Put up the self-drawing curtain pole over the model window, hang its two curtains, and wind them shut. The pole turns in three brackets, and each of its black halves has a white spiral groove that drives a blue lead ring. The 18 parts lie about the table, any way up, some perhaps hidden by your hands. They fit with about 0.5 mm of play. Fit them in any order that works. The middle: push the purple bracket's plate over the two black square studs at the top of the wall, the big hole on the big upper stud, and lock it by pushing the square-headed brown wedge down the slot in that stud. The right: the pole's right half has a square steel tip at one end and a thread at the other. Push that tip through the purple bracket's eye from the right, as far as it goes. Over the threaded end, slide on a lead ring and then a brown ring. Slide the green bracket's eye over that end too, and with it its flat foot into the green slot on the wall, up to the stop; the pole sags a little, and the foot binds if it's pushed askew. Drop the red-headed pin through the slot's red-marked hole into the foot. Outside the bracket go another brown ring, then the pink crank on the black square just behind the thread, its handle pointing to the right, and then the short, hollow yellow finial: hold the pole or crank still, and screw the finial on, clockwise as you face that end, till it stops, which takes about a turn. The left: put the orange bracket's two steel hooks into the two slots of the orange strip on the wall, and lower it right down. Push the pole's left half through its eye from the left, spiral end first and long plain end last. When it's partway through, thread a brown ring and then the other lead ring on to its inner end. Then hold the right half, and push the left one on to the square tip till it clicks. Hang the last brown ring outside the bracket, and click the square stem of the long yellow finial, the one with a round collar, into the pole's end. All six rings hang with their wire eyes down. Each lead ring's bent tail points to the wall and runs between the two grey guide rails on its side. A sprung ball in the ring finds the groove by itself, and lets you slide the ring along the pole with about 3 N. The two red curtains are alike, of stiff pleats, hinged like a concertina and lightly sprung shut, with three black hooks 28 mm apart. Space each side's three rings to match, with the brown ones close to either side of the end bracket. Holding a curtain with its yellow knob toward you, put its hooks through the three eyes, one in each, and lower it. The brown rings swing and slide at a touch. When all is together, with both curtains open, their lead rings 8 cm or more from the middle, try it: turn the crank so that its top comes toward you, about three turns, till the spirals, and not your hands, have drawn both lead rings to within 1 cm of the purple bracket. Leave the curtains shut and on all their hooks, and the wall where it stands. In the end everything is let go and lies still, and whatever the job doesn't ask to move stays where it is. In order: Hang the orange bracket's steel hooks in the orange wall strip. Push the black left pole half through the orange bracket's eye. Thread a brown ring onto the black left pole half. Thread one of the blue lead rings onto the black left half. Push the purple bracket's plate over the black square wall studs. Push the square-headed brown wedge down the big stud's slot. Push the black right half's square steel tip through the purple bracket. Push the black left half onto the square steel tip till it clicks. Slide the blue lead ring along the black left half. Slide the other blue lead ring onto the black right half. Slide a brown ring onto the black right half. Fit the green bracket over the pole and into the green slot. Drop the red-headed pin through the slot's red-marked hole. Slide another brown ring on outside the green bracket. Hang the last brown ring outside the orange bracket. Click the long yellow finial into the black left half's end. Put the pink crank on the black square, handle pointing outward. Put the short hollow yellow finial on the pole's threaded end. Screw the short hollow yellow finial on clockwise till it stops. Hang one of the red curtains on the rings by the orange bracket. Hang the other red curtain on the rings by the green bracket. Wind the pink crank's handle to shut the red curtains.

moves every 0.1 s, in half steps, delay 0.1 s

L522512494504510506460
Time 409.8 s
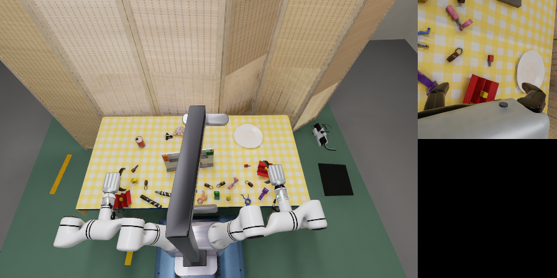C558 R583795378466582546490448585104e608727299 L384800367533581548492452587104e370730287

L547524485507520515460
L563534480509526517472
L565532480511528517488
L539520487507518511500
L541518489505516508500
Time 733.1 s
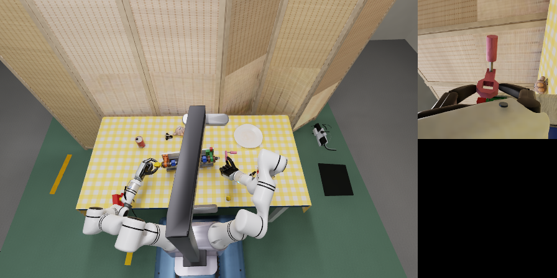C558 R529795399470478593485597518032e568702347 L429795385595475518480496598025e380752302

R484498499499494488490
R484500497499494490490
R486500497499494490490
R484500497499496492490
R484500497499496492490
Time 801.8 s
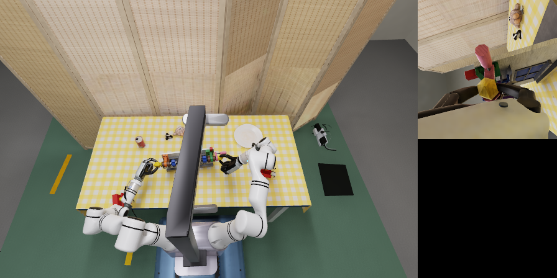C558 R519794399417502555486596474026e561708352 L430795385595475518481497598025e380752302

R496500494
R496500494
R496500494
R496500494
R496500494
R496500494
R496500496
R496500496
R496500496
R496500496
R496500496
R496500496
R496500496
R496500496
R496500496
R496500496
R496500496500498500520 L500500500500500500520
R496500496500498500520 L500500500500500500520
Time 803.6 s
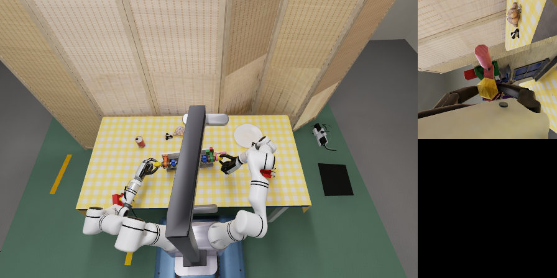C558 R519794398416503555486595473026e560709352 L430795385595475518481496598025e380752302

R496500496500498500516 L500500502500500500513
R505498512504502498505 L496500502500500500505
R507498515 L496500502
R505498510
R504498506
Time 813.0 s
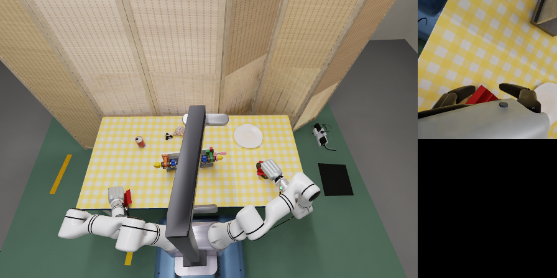C558 R576795377467593517455469583036e600712323 L376825347500600499470501595014e371730295

L542466531502500470490
L544482525498500464490
L547484523498500466490
L553486522498498466490
L557488520498494464490
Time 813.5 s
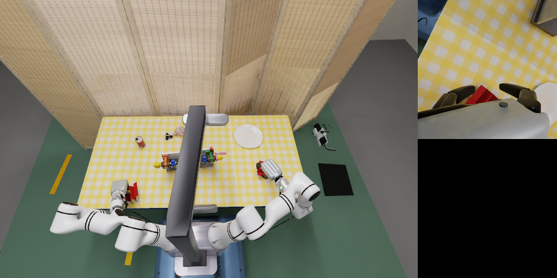C558 R576795377467593517455469583036e600712323 L388818354528596500469509595014e371717297

L555490518496492466490
L555492514496490466490
L555492514498488466490
L555494510498486468490
L552496507496484468490
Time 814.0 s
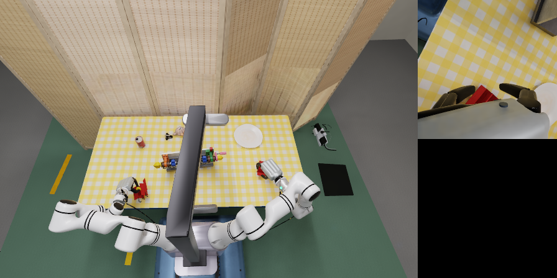C558 R576795377467593517455469583036e600712323 L403816358557582503464522591014e372713298

L554498506496484466490
L550498505496482468490
L546500503496480470490
L546500503496478470490
L546500503496478470490
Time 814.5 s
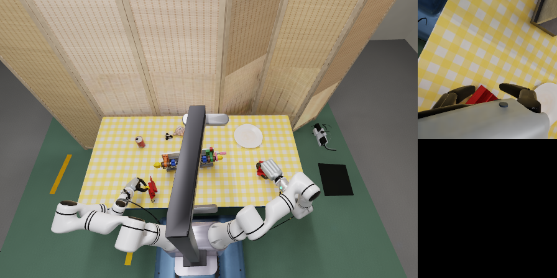C558 R576795377467593517455469583036e600712323 L415815359577563512457536583014e371716297

L542500503496478470490
L540500503496476472490
L538500503496476472490
L540500503496476472490
L536500502496474472490
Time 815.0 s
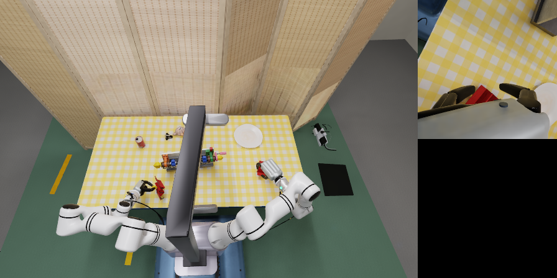C558 R576795377467593517455469583036e600712323 L425815360586542528452551571014e371724296

L536500502496474472490
L532502502496474474490
L532500502496474474490
L530500502496474474490
L530500504496474474490
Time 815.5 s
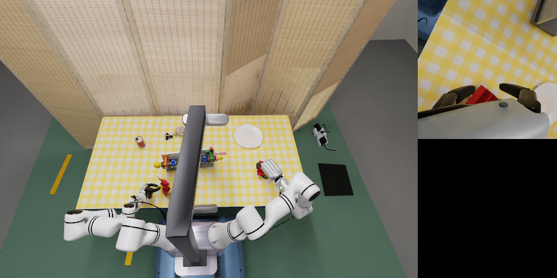C558 R576795377467593517455469583036e600712323 L433816360585522548450565557014e372734293

L528502504496472474490e510542497
L526500506496472474490e512542497
L526502504494474478490
L524500506494472476490
L524500506496472476490
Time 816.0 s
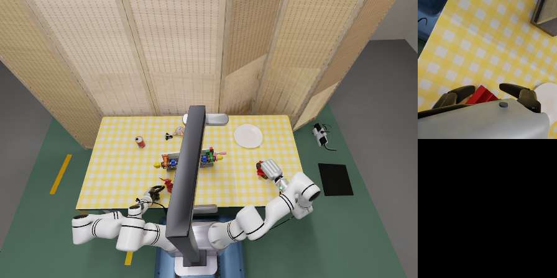C558 R576795377467593517455469583036e600712323 L439816362573507568454579541014e375745292

L522500507496470476490
L522500507496470476490
L519500509496472476490
L517500509494472476490
L515502511494470478490
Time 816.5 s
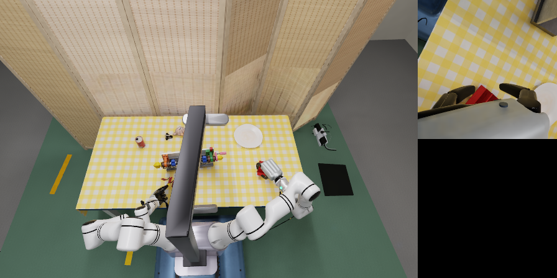C558 R576795377467593517455469583036e600712323 L443817363553496585464589526014e381757288

L513502513494470478490
L513502513494470478490
L509500515495468480490
L509502515495468480490
L509500517493470480490
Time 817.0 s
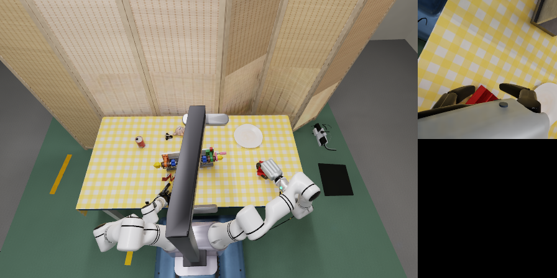C558 R576795377467593517455468583036e600712323 L446817367526493596477596513014e390767288

L507500518494470478490
L507500520495470478490
L503502518495472482490e524514530
L501500512495482490490e508500537
L503498512496490494490
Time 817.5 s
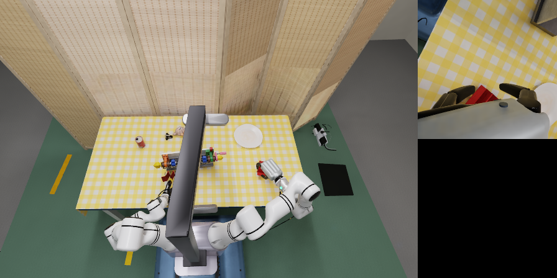C558 R576795377467593517455468583036e600712323 L447817371499496600492600504014e398774290

L499500516499486492490
L501500516499484490490e504496532
L499500516497484490490e499490540
L499498510498494498490
L498500506
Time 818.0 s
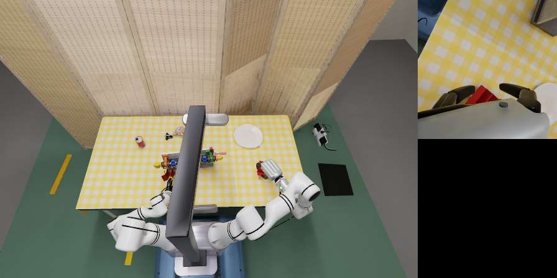C558 R576795377467593517455468583036e600712323 L447817374486499599500600501014e399774297

Le495494510
Le493494508
hold
hold
hold
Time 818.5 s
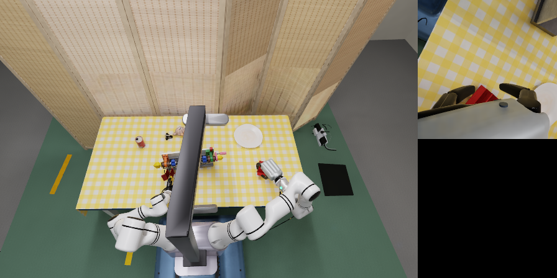C558 R576795377467593517455468583036e600712323 L447817374486499599499600501014e399773299

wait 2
L500498506498500502490
L497496512498502504490
L497496514498502504490e491480540
L495498508e490482531
L498498504
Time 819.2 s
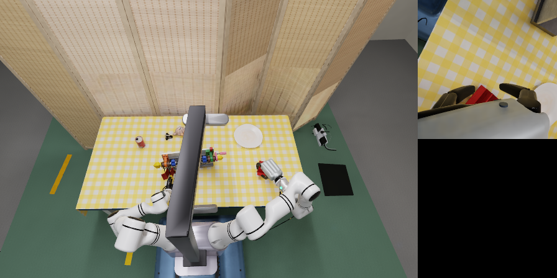C558 R576795377467593517455468583036e600712323 L447817376486501599498600499014e399771303

hold
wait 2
L500500506
L499500512
L497500516
L497500516e492480530
